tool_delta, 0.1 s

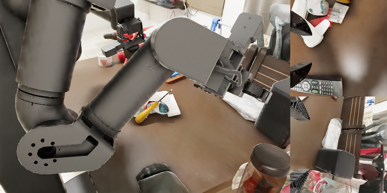R 261 325 512, 56 58 59, 72 3 -70, 105. L -37 502 874, 10 99 6, -52 1 85, 65. Camera 598, 0 56 83, 100 1 0

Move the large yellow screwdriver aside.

L513474494499497501499
